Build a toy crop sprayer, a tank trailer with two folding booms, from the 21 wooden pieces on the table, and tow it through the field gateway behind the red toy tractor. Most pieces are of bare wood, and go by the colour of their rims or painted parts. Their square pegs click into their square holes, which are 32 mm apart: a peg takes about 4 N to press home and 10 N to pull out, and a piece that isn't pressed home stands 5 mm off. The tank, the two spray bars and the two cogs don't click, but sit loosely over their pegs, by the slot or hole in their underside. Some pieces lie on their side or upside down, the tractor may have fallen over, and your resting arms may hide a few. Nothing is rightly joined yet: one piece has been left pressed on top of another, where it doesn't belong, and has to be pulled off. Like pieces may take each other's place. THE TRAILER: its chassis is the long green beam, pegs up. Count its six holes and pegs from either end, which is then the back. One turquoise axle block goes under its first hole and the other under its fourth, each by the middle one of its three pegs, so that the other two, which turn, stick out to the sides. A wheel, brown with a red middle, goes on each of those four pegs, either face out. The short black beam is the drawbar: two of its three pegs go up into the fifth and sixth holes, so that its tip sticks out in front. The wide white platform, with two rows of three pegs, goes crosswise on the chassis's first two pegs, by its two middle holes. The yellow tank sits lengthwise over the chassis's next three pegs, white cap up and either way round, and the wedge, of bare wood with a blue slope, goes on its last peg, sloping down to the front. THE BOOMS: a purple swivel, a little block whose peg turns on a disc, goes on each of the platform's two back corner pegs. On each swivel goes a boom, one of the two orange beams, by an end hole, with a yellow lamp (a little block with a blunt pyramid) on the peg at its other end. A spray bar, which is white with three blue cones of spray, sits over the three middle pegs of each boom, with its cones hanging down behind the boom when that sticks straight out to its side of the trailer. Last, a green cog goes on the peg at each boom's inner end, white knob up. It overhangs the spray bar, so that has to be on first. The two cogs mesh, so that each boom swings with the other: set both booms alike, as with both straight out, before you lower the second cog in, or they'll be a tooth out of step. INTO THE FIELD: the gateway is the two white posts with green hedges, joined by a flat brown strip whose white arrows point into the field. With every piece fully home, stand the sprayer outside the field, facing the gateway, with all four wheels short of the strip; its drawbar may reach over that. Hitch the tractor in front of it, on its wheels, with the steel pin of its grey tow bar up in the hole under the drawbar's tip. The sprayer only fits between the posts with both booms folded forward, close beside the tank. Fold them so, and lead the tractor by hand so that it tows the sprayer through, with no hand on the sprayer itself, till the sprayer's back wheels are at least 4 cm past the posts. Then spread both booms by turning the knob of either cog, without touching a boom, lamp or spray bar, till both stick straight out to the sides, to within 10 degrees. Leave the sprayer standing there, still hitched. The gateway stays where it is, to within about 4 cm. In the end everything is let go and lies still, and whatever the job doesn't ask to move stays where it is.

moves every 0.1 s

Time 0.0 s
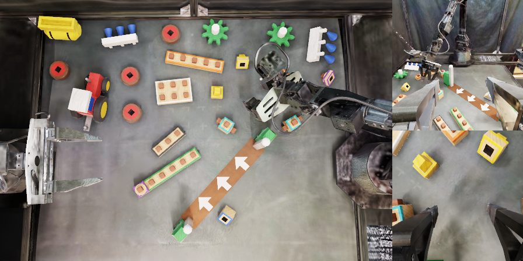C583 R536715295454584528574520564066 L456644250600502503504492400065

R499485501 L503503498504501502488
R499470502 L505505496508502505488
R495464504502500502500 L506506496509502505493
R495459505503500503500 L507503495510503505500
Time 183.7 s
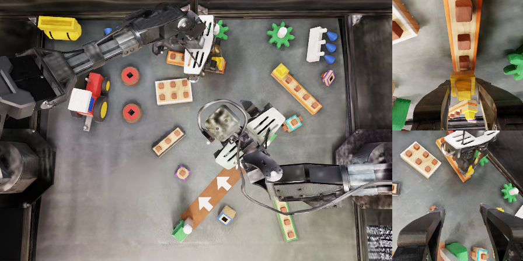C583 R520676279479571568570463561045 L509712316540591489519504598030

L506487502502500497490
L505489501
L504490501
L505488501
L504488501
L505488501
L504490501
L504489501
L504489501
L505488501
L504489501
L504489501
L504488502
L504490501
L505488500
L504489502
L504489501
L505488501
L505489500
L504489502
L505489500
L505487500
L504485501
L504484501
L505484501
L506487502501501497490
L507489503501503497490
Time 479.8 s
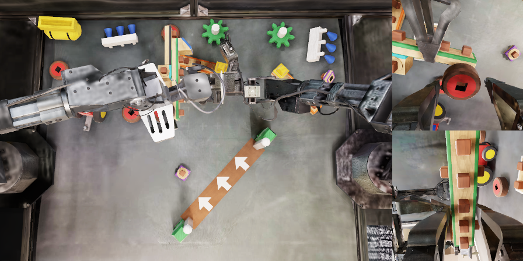C583 R482688288400510500510600498031 L483681279510599502532498405063

L500497502
R500498501 L501497501
L501497501
L501497501
L498483502501502499500
L495467504502505499500
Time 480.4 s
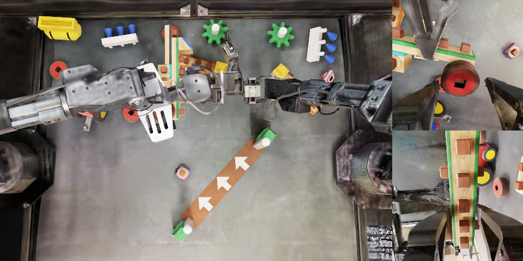C583 R482688289400509501509600498031 L482679278509600502530499405064

L492472507503511500500
L487488508503517501500
L485498509503519502500
L484503510503519503500
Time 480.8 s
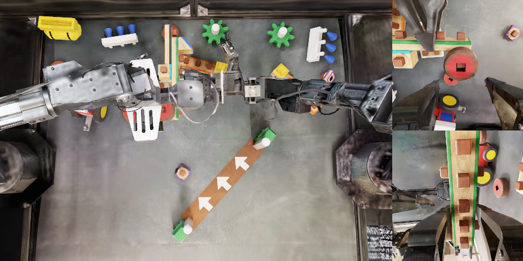C583 R482688289400509501509600498031 L478675278509600502508501400064

L483505509502520503500
L484504509502519503500
L484504509502519502500
L484505508502519502500
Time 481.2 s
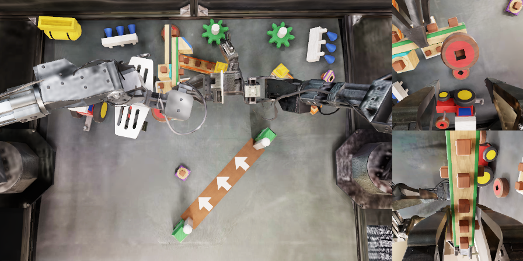C583 R482688289400509501509600498031 L474676279507600502484503401064

L484506509501519502500
L484506509501519503500
L485507508501519503500
L484508507501520503500
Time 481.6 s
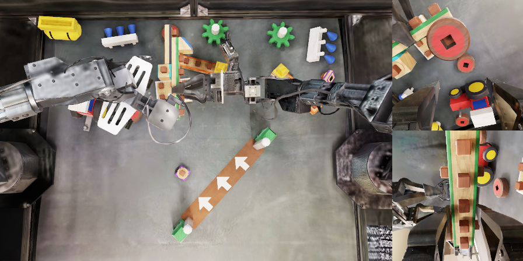C583 R482688289400509501509600498031 L468678280505600502458504409064

L484510506501520502500
L484512506501519502500
L485518506501519503500
L485524505500519503500
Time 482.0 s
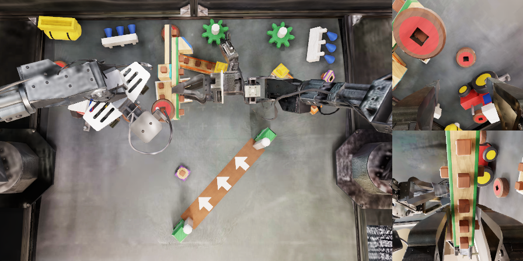C583 R482688289400509501509600498031 L462684279503600502432503427064

L487533505500515503500
L488536505500511502500
L491537504500508502500
L491533503499506503500
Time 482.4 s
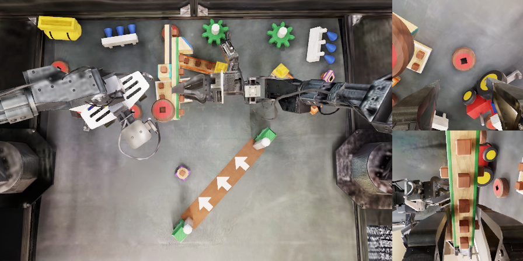C583 R482688289400509501509600498031 L459693280503600502422503437064

L493524502499503503500
L495520502
R501501502 L495519502499501502500
L494519501
